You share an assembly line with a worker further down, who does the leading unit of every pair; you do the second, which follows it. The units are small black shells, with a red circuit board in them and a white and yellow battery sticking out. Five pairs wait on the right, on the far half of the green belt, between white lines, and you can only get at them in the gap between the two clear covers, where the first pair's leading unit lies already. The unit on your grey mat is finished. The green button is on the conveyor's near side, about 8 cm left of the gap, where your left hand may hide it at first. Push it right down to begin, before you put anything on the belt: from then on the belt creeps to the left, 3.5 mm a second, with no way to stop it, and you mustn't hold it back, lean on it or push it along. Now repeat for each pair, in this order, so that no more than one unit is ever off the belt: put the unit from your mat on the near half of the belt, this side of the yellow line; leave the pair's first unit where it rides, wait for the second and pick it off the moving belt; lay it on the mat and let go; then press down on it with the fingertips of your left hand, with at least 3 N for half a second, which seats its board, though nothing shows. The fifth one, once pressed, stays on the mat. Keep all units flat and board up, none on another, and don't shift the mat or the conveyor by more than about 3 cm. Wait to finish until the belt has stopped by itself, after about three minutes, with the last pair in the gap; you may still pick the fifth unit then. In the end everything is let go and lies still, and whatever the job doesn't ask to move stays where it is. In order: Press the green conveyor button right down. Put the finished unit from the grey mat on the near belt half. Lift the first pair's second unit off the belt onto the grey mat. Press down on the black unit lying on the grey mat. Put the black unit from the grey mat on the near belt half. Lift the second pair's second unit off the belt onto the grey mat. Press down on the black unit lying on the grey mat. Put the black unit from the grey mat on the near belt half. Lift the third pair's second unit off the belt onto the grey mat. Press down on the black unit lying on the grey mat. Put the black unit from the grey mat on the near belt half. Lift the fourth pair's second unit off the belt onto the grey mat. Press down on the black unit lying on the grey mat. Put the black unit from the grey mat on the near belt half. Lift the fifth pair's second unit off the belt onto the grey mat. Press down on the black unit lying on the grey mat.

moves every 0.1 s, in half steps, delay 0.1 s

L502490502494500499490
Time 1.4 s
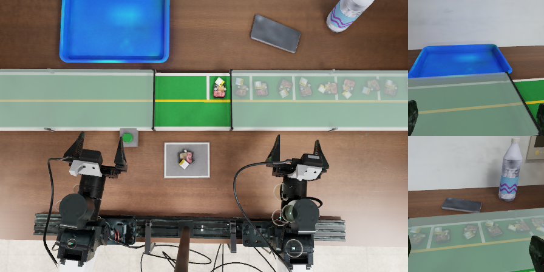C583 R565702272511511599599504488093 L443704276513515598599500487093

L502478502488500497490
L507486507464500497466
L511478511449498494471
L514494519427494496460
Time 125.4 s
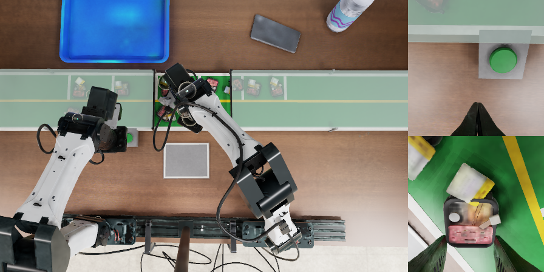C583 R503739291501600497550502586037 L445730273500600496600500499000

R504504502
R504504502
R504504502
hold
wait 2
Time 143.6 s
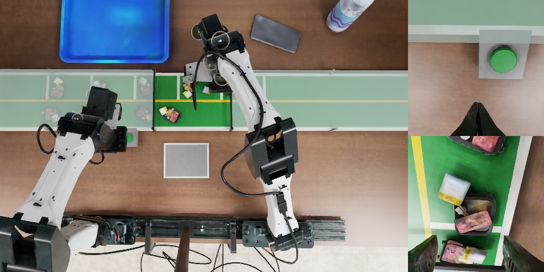C583 R519734317502600496497504600051 L445730273500600496600500499000

hold
hold
R500508504
R501516506
R500524504
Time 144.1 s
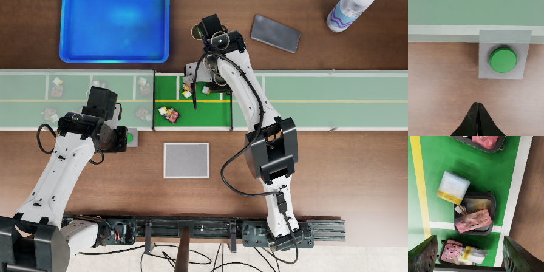C583 R519734317502600497497503600051 L445730273500600496600500499000

R502526502498502500500
R502522498
R502518500
R500514498
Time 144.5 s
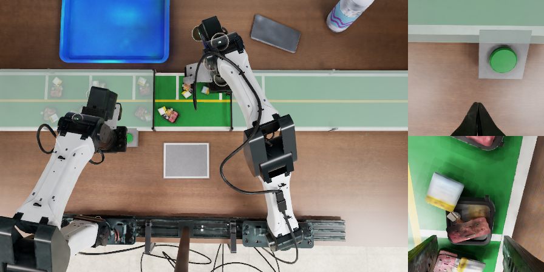C583 R519738318502600497497503600051 L445730273500600496600500499000

R500512498
R500508498
hold
hold
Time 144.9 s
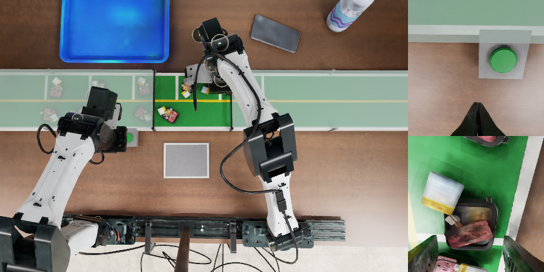C583 R519740318502600496497504600051 L445730273500600496600500499000

hold
hold
R498500500500502500477
R498500500500502500477
R498500500500500500489
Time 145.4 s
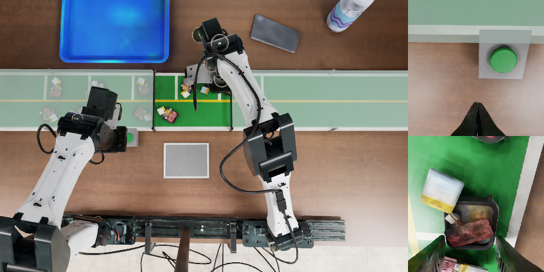C583 R519740318503600496497504600038 L445730273500600496600500499000

R498500500500500500492
R498498500500500500492
R500500500500500500492
R495476512506500503490
R492454523514500505490
R493450513510502505490
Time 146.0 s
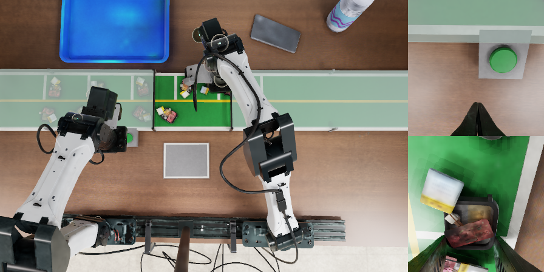C583 R519740318502600496497504600037 L445730273500600496600500499000

R496446502506502503490
R490430479506510503490
R480416458508516503490
R467414419510528505490
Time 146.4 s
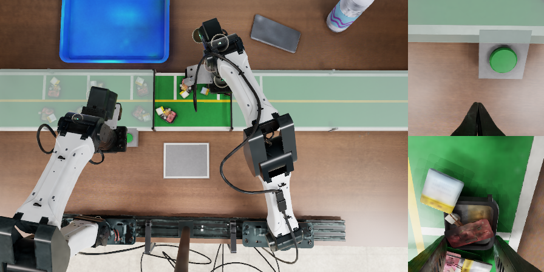C583 R520739316503600495499505600037 L445730273500600496600500499000

R456420389510538505490
R447440374510544505490
R448458370508550505490
R452474370507554505490
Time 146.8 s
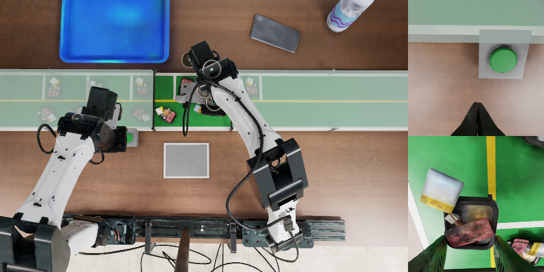C583 R515732300502600496512504599037 L445730273500600496600500499000

R456484369505556506490
R454494372507558505490
R454502372505558508490
R462522387502552504490
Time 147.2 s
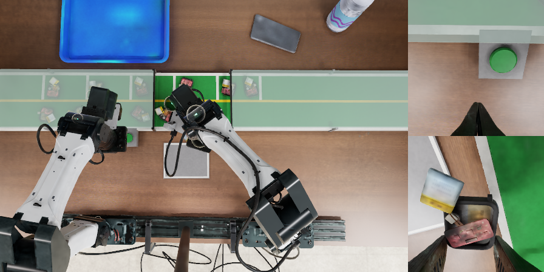C583 R507734275502600496536503593037 L445730273500600496600500499000

R471538402500548500490
R482540435500538500490
R490534459502530502490
R492524481502520504490
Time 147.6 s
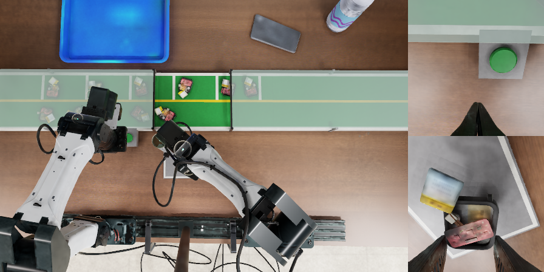C583 R502742259502600496553503585037 L445730273500600496600500499000

R499518488502512502490
R497514490500506500490
R497512492
R497506492
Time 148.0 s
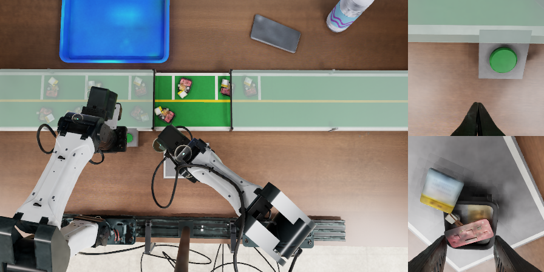C583 R502746258501600496558502581037 L445730273500600496600500499000

R497500494
R495498494
R495498494
R495498494
R497496494
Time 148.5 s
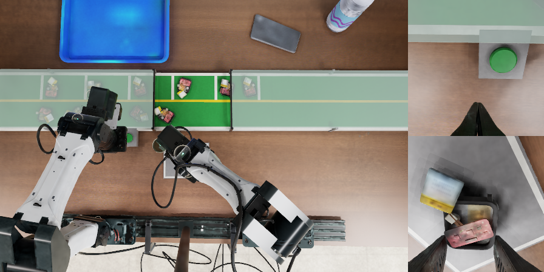C583 R502746258502600496559502581037 L445730273500600496600500499000

R498496498
R498494500
R498494500
R498496500
R498494502
R498494502
R498494502
R498494502
R498496502
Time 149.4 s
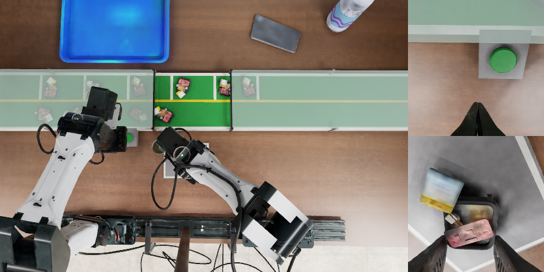C583 R502747257502600496559502581037 L445730273500600496600500499000

hold
hold
hold
hold
R487482511507500507520
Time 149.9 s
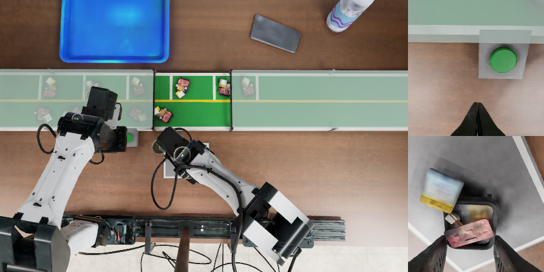C583 R502746257502600496559502581037 L445730273500600496600500499000

R476466520511500513520
R481456518509500511513
R489456511505500506500
R523452508500500498500 L500494504502500498500
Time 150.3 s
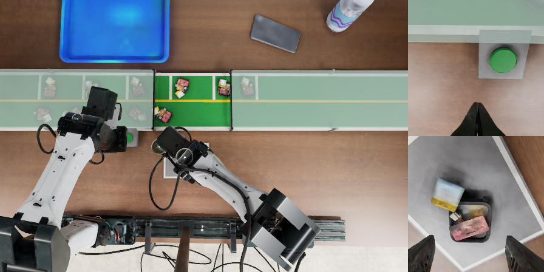C583 R500742259497600500559502581055 L445730273500600496600500499000

R551444510498500496500 L501488510506500497500
R583438531 L513484513506500497500
R609438549 L527482512
R629454551502494500505 L562484500
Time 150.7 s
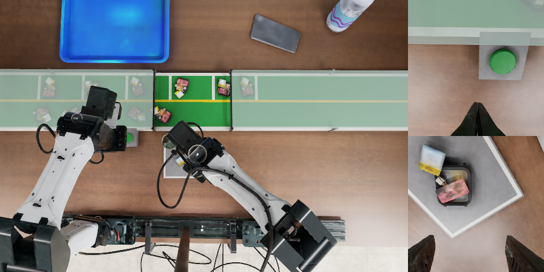C583 R509733261498600500561501579055 L445730274500600497600500500000

R640470544500488496505 L593490488
R630482539498484496500 L628496475
R616486538498482496500 L646500469500490498500
R587498524496482496500 L655508464498486498500
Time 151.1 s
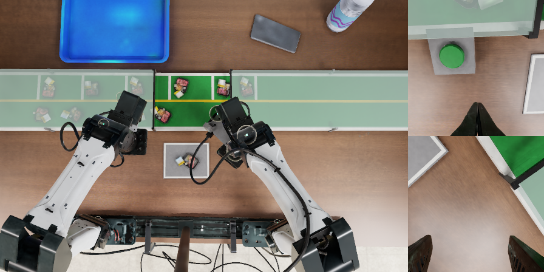C583 R532726270498600503564500577059 L461727271501600500600499494000

R566506516494484497500 L655518460496484498500
R545514504492486497500 L645524461496482498500
R536522497488488497500 L638528468496482498500
R524524494488490497500 L606532476498484498500
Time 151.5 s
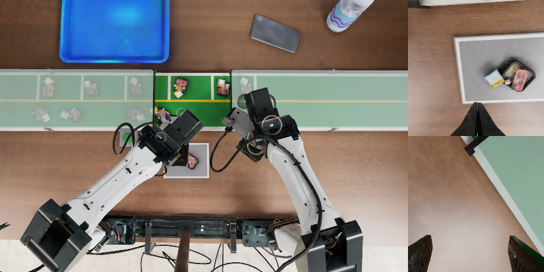C583 R542726273499600502562499579059 L484729265501600499600499493000

R519528490488492497500 L581536483498486500500
R511524489488494497500 L539542483496488504500
R509522491490496497500 L515548483495490507500
R507518493490498499500 L503542486494494505500
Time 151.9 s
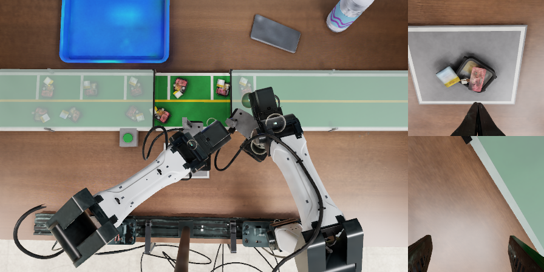C583 R544727273499600501559500581059 L498734262501600498600499499000

R507518493490498499500 L497540486495496507500
R507518493490498499500 L493536485495500507500
R507516493492498499500 L490534483495500507500
R503512494494498499500 L490530481495500507500
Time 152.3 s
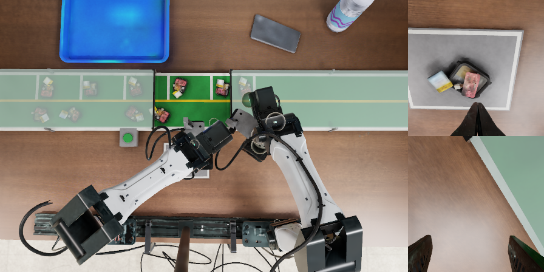C583 R544728273499600499559501581059 L499735262502600499600498501000

R502506496 L490528481493500507500
R502506496 L490528483495500507500
R502504496 L490526483495502507500
R502500498 L493522485495500507500
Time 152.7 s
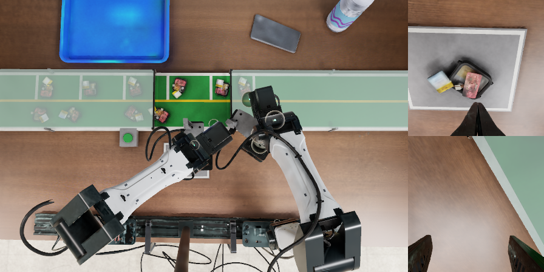C583 R545729273500600497558502581059 L499737261501600498600499501000

L495514490
L498506496
hold
hold
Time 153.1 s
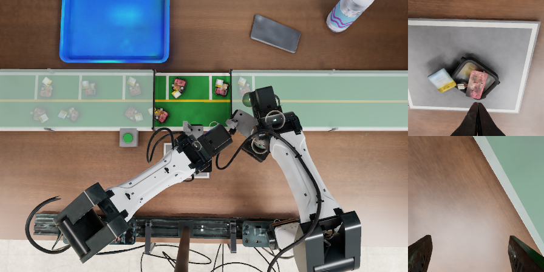C583 R545729273500600497558502581059 L498739260498600497600502501000

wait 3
L498512500
L496522498
L494536499
L494540499
L494534499
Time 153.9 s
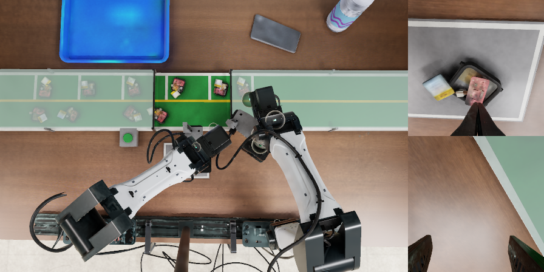C583 R545729273500600497558502581059 L498743260499600497600501501000

L496526498
L498516500
L498518500
L498518500
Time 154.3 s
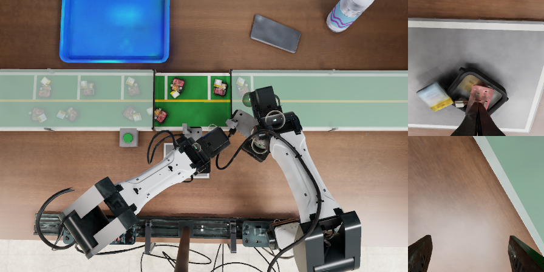C583 R545729273500600497558502581059 L497746259498600497600502501000

L498518500
L496518500
L496518500
L496518500
L496518500
L496518500
L496518500
L498518500
L496518500
L496518500
L498518500
L496518500
L496518500
L496518500
L500494504502502498500
L505472508505502493500
R498494504502500502500 L483450512505502493500
R499488506506500501500 L461430515504502496500
R488484503506500501500 L424418525505502493500
R478480496506500501500 L397422539507504493500
R447482493506500501500 L373434541508506495500
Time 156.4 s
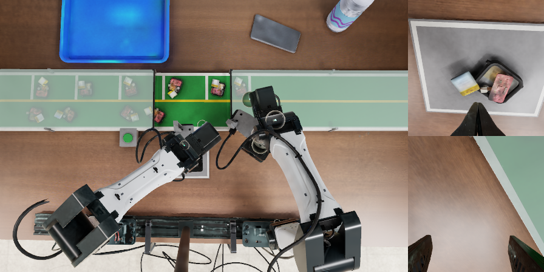C583 R545729273500600497558502581059 L492740260499600496600501502000

R421486491 L367446540506510497500
R390492480504504504500 L363456538506512497500
R373496469504506504500 L363462536506516499500
R362508456500510504500 L378468531506518499500
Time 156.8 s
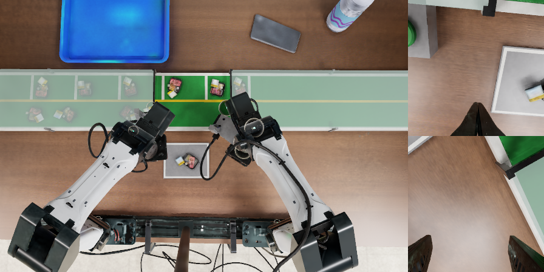C583 R532728269500600499554501584059 L467731268500600497600500508000

R359516452500512502500 L394474527506518499500
R374522461500516502500 L419482519506518499500
R389524468502516504500 L437488512504518502500
R427532472500516500500 L456492506502516502500
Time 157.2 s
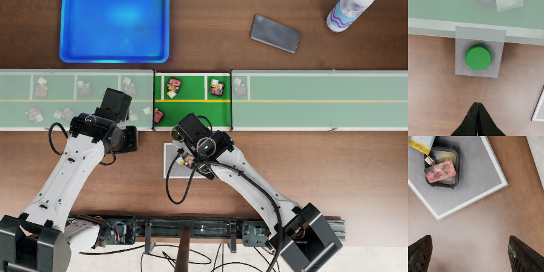C583 R510731261500600498552502585059 L450730273501600497600499506000

R457540472498514498500 L466496505500512502500
R476536484498510498500 L476500502500510500500
R487532489498508498500 L482502500500508500500
R497528488498506498500 L488504497498506502500
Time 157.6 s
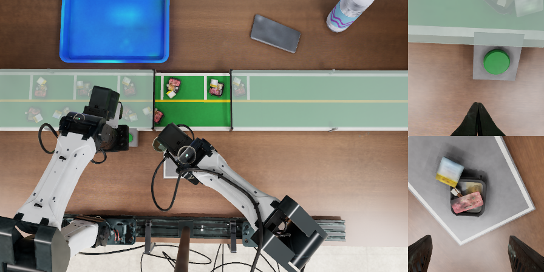C583 R503736258500600498556502583059 L446730273501600497600499502000

R499526488 L490502497
R503520486 L492500499
R503518484 L492500499
R503516486 L492498501
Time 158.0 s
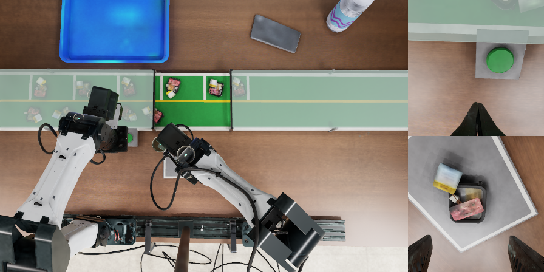C583 R502737259499600498558502581059 L445731273501600496600499501000

R503516486 L494498501
R503516486 L494498503
R503516486 L494498501
R503512488 L496498500
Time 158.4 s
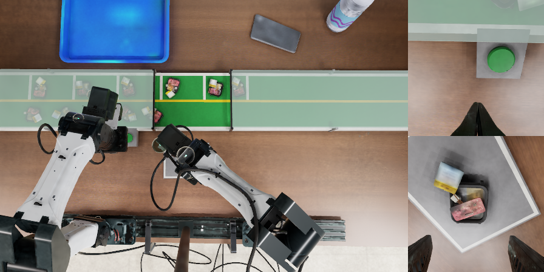C583 R502738258500600498558502581059 L445731273501600496600499500000

R501506494 L496498500
hold
hold
hold
